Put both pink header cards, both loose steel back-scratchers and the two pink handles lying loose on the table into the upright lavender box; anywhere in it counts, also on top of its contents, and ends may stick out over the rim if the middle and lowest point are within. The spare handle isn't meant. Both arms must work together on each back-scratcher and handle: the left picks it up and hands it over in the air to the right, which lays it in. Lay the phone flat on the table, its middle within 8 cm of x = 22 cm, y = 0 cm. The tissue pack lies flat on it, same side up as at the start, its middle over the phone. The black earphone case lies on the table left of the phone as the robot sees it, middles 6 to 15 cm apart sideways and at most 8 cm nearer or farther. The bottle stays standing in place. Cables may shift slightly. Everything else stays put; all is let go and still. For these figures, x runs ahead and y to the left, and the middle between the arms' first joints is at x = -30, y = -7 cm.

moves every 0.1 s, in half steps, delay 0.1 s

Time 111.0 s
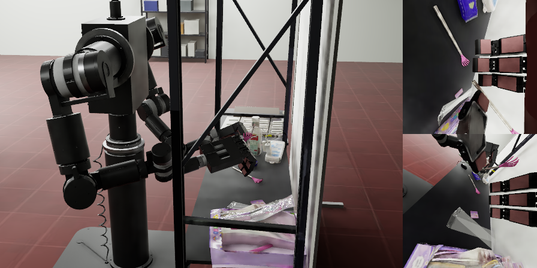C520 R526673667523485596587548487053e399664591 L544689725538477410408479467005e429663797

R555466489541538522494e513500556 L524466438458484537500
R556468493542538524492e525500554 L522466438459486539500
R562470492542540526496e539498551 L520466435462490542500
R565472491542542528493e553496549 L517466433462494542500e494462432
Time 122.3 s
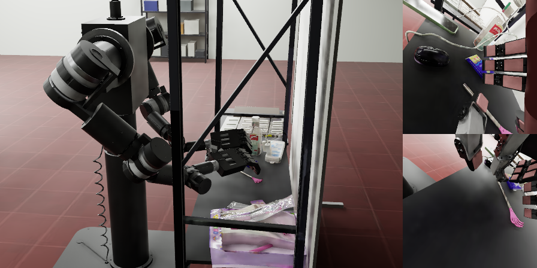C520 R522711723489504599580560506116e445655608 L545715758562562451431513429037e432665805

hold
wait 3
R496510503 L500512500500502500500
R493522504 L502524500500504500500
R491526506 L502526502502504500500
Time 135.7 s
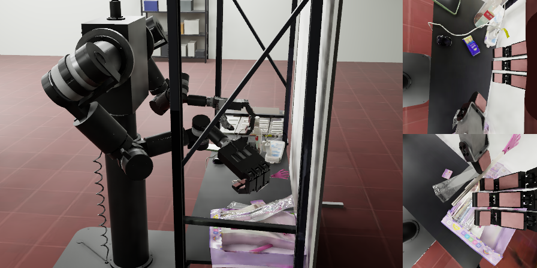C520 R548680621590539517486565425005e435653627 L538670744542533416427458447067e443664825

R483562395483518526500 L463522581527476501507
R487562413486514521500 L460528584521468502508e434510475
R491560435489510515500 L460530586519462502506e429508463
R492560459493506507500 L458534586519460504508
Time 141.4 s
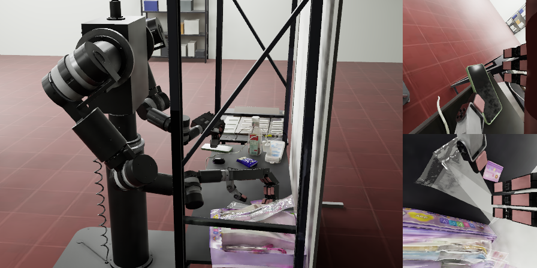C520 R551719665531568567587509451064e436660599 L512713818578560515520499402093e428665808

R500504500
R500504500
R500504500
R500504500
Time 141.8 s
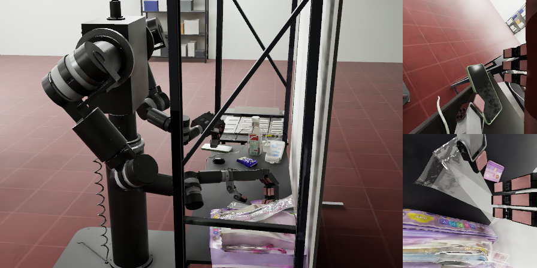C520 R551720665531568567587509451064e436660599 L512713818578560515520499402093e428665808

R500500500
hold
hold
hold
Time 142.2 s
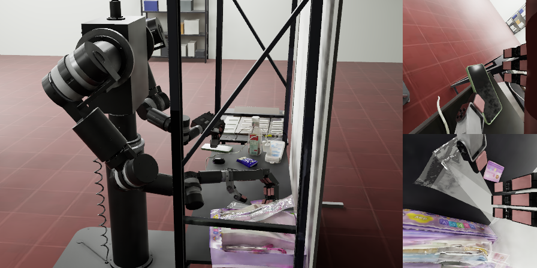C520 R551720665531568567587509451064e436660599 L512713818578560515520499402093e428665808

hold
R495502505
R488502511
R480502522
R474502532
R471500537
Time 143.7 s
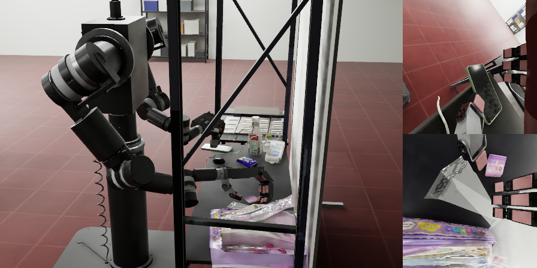C520 R546720671532568566587508450064e432661603 L512713818578560515520499402093e428665808

R483500526
R481500526
R481500526
R486494521
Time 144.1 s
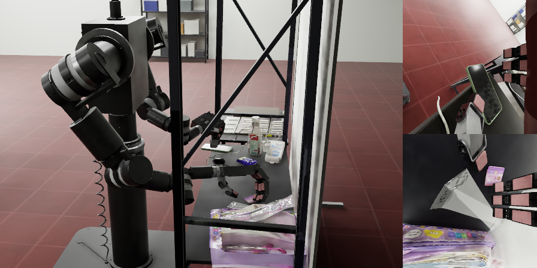C520 R542720676532568566587508451064e429661607 L512713818578560515520499402093e428665808

R493488516
R507488513504500501500
R519488513507498503500
R531492520509498502500
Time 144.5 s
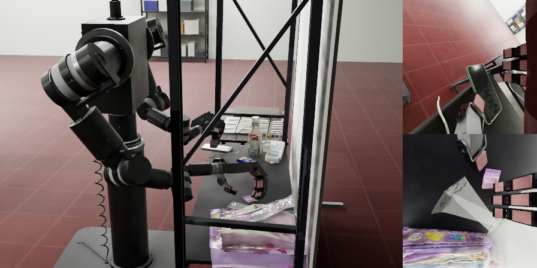C520 R542718680531567567587510451064e429661610 L512713818578560515520499402093e428665808

R538498527513498504500e540484518
R536498525511498504500
R530498518507500503500
R516498511
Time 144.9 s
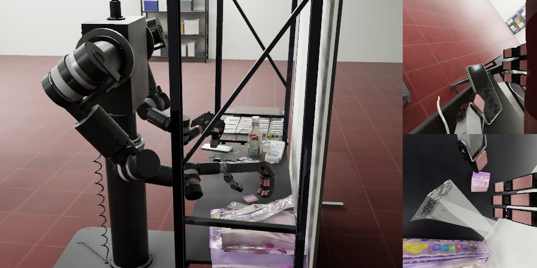C520 R549718685528562573587516453064e436658612 L512713818578560515520499402093e428665808

R505498503
hold
hold
R500502498
R499502496
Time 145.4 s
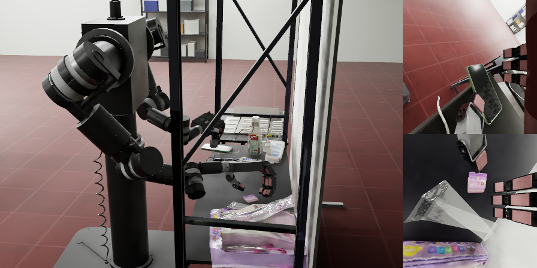C520 R550717685528562574587517453064e438657613 L512713818578560515520499402093e428665808

R499502496500502500500
R499502496
R497502496500504500500
R499500494
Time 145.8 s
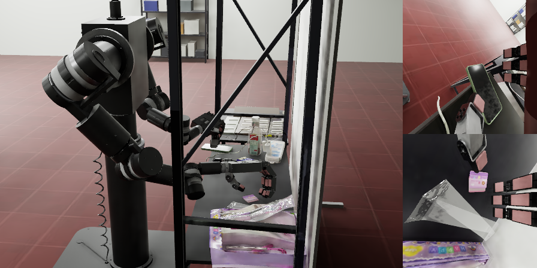C520 R550718685529562573586516452064e438657613 L512713818578560515520499402093e428665808

R497502496502502502500
hold
R499500496500502500500
R499500496500504500500
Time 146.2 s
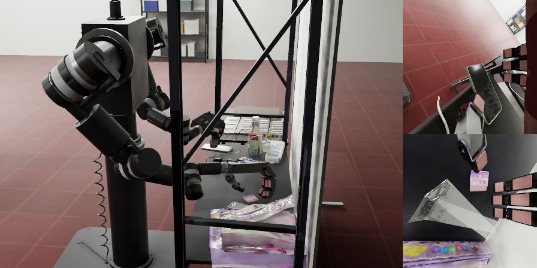C520 R550718684530561573585517451064e437657614 L512713818578560515520499402093e428665808

R499502496
R499502496500502500500
R499502496
R497502496500504500500
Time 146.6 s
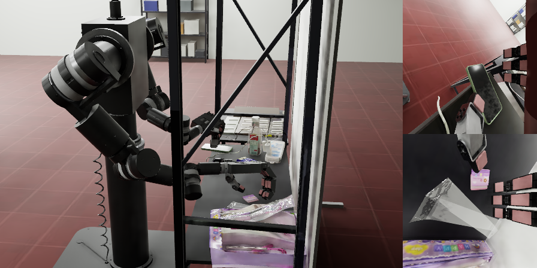C520 R550718683531561572584517449064e436658614 L512713818578560515520499402093e428665808

R499502494
R497502496
R499500496500502500500
R499502496
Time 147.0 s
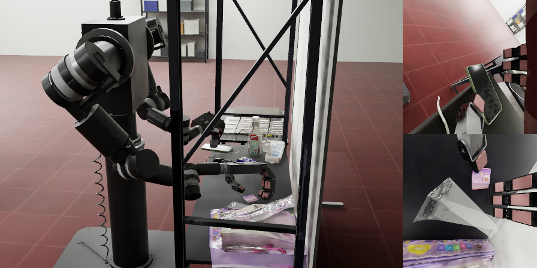C520 R549718682533562572583517447064e435658615 L512713818578560515520499402093e428665808

R500504498500504500500
R500504498
R498504498
R499504496
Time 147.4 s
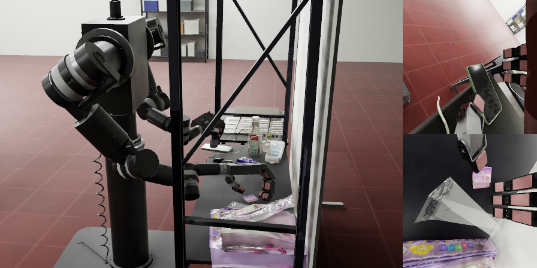C520 R549719681534562571582517446064e435658616 L512713818578560515520499402093e428665808

R500504498
R500504500
R500504500
R500504500
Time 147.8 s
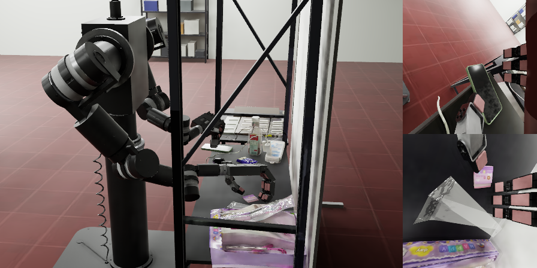C520 R549720681534562571582517446064e435658616 L512713818578560515520499402093e428665808

hold
R500504500
R500506500
R500500500
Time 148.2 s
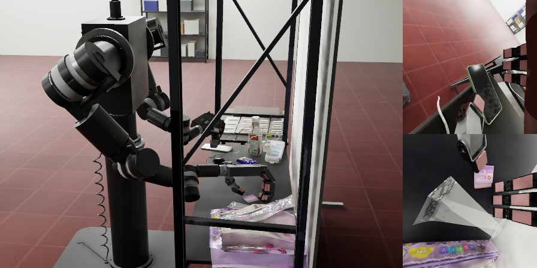C520 R549721681534562571582517445064e435657616 L512713818578560515520499402093e428665808

R500500500
hold
hold
hold
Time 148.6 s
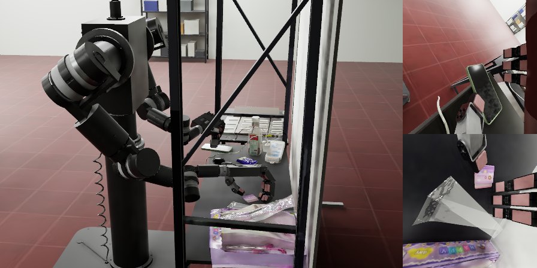C520 R549721681534562571582517446064e435658616 L512713818578560515520499402093e428665808

hold
R490500500
R480500502
R470500502
R464500501
R460502502
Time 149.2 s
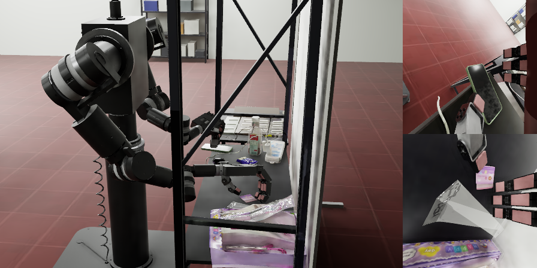C520 R545721681534562571582516446064e431659615 L512713818578560515520499402093e428665808

R460502502
R460502502
R458502502
R462502504
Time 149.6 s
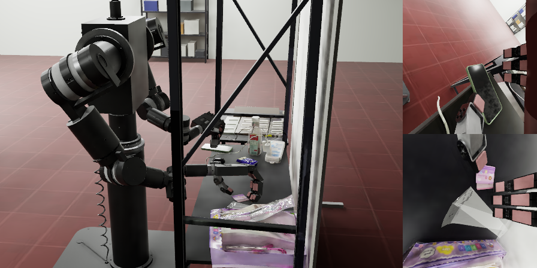C520 R536721682534562571582516446064e423661614 L512713818578560515520499402093e428665808

R468502502
R482502502
R494502499
hold
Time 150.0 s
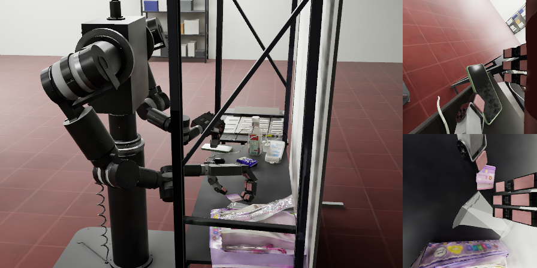C520 R531721682534562571582517446064e418662614 L512713818578560515520499402093e428665808

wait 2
R499500506
R496500513
R488500511
R480500504
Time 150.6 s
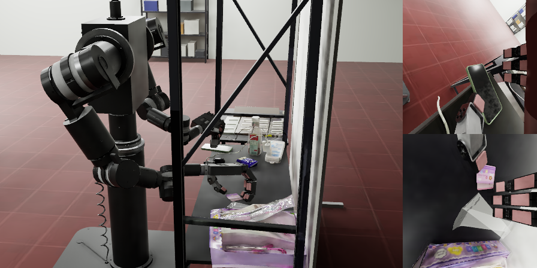C520 R530721684534562571582517446064e417662614 L512713818578560515520499402093e428665808

R471500498
R464500493
R460502492
R460502494
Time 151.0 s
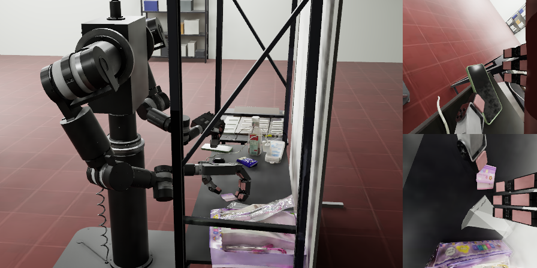C520 R524721683534562571582517446064e412663613 L512713818578560515520499402093e428665808

R460502494
R460502494
R464502495
R469500496
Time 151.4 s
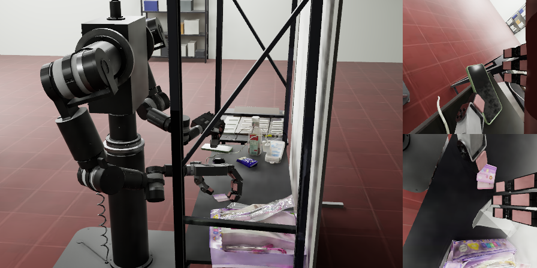C520 R516721682534562571582517446064e405664611 L512713818578560515520499402093e428665808

R483500497
R496502499
hold
hold
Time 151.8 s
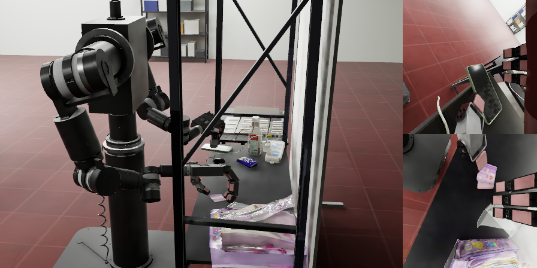C520 R513721681534562571582517446064e402664610 L512713818578560515520499402093e428665808

R504498501
R508496500
R502496512
R496498521
R495500515
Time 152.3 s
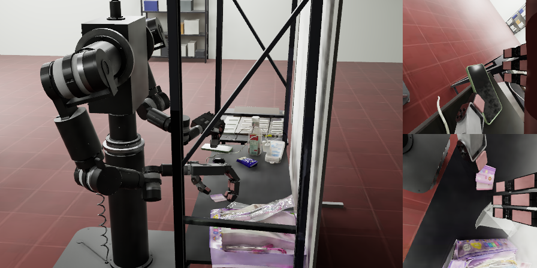C520 R513720683534562571582517445064e402664611 L512713818578560515520499402093e428665808

R499502506
R490502500
R481500496
R470502492
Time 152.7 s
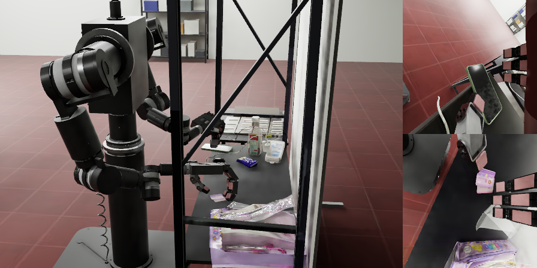C520 R511721684534562571582517446064e401664612 L512713818578560515520499402093e428665808

R462502491
R458500492
R458500492
R457502490
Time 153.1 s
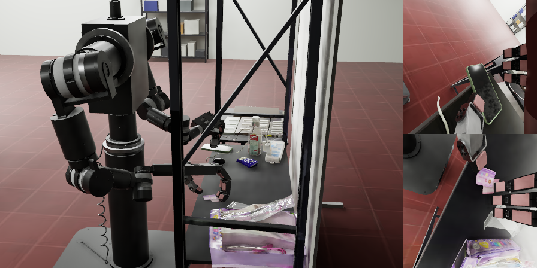C520 R504720682534562571582517446064e395664609 L512713818578560515520499402093e428665808

R457502490
R462502491
R466500493e465494497
R481500496e476496501
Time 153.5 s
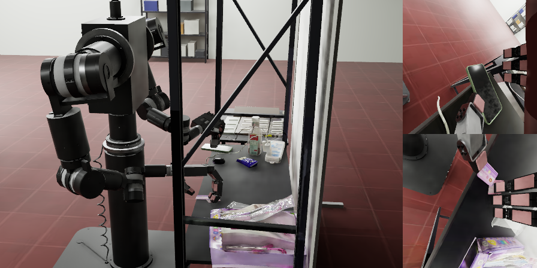C520 R495721681534561571582517446064e388663607 L512713818578560515520499402093e428665808

R495502497
hold
hold
R500496508495498497506
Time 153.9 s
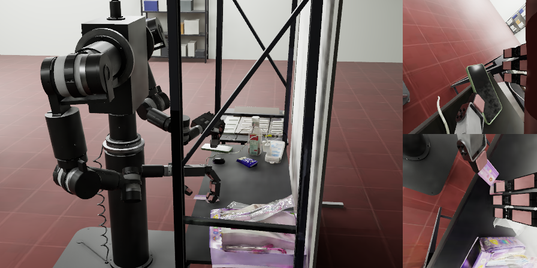C520 R494721680534562571582517446064e386663607 L512713818578560515520499402093e428665808

R501494516491494494506
R497498515479486488509
R491502508470482482507
R488506502464480475506
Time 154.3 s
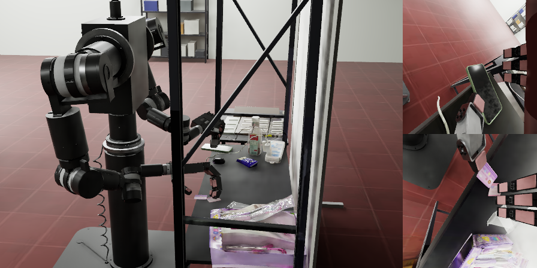C520 R493720682534567565587504450077e388663607 L512713818578560515520499402093e428665808

R489512496459476469500
R496514499457478468500
R502514502458482466500e517500515
R506514507460490465500e514496548
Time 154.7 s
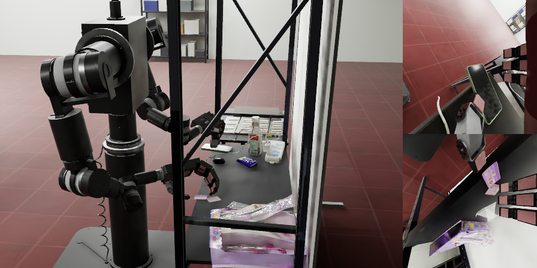C520 R492722682542576549590470469081e392664605 L512713818578560515520499402093e428665808

R506516507460498463500
R502510512472498473500
R502506510483498485500
R503502504493500493500
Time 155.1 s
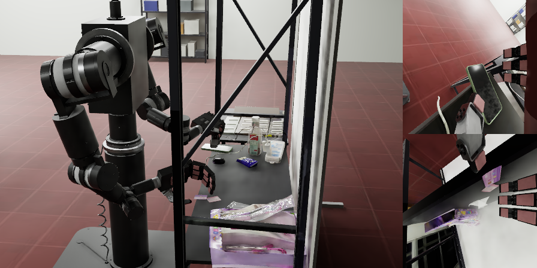C520 R492725683558575531581444482081e396663615 L512713818578560515520499402093e428665808

Re498496513
hold
hold
hold
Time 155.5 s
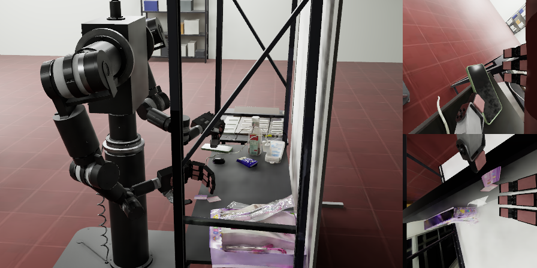C520 R493725684560575530580443483081e397662618 L512713818578560515520499402093e428665808

hold
hold
hold
R500502500
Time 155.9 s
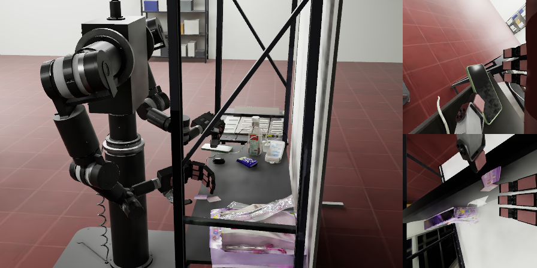C520 R493725684560575530580443483081e397662618 L512713818578560515520499402093e428665808

R500504500
R500504500
R500506500
R500506500
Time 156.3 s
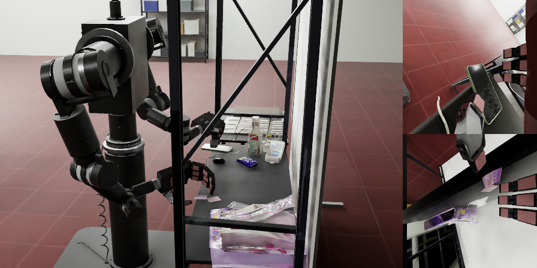C520 R493726684559575530580443483081e397662618 L512713818578560515520499402093e428665808

R500504500
hold
R500502500
R500504500
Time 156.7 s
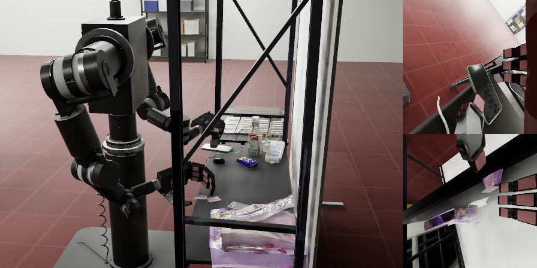C520 R493726684559575530580443483081e398662619 L512713818578560515520499402093e428665808

R500506502
R500504502
R500500500
hold
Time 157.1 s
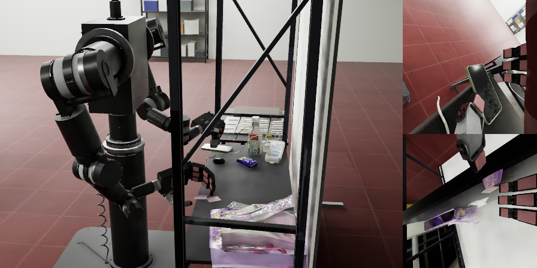C520 R493727684560574530580442483081e399662620 L512713818578560515520499402093e428665808

R500500500
hold
hold
R499498496
R497498495
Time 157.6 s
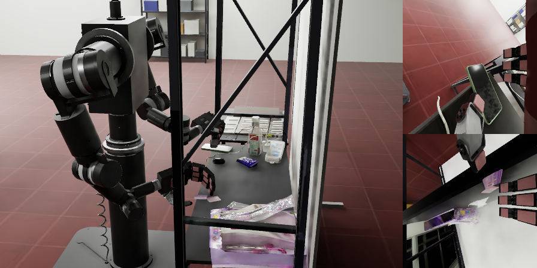C520 R493727684560575530580443483081e398662620 L512713818578560515520499402093e428665808

R502496500500500500496
R507494505
R510494510500500498491
R513494512500500498490
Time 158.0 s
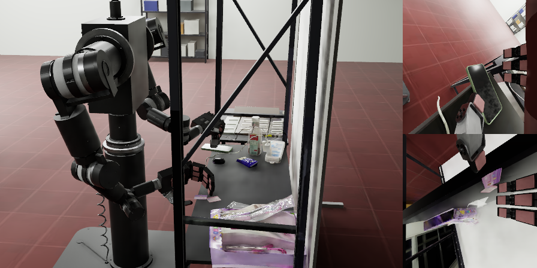C520 R493726684560575530580443483071e398662619 L512713818578560515520499402093e428665808

R513496514500500500491
R511496512500500500489
R506496507500500500495
R502500502500500500493
